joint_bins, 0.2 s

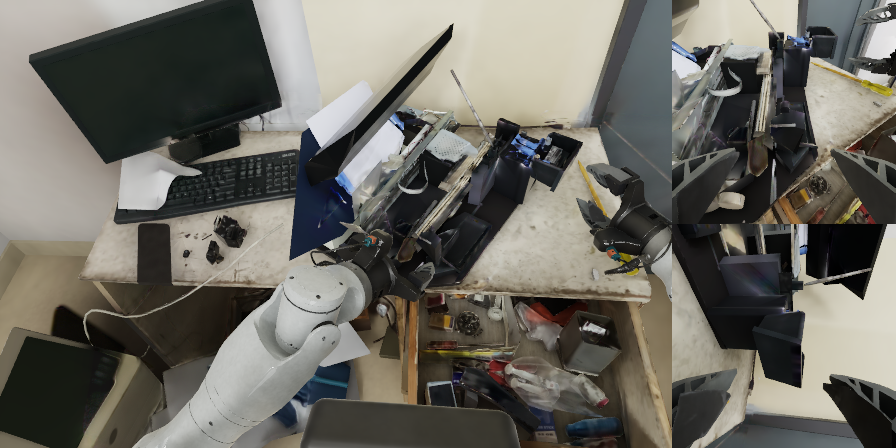R joints -51 -27 30 -76 -22 -19 -14, 602 -298 140, 85 49 -17, 17 5 98, 76. L joints 78 -59 -59 -127 -48 57 22, 442 20 154, 70 -47 -54, -56 -83 0, 78. Camera -2 -9 863, 57 18 -80, 11 -98 -14

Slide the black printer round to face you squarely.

134 115 126 147 117 121 121 249 121 123 134 137 130 127 128 255
